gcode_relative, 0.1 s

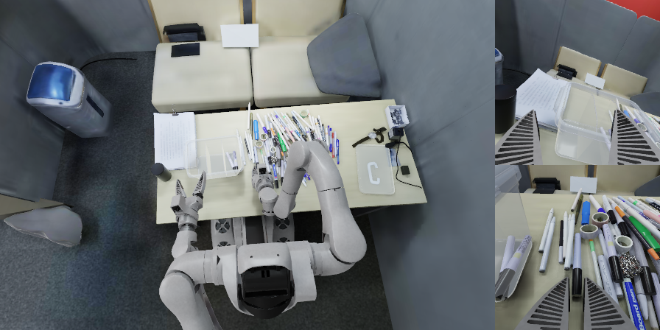R 442 -37 20, 69 7 -72, 9 -100 0, 23. L 354 272 207, 93 3 -37, 15 -94 31, 119. Camera 33 34 1272, 32 -1 -95, -6 -100 -1

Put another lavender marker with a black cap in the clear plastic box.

T1 G91 G1 X-0.6 Y-0.3 Z-0.8 A0.0 B0.4 C0.0 S7.2
T2 G91 G1 X0.0 Y0.0 Z0.0 A0.0 B0.0 C0.0 S119.0
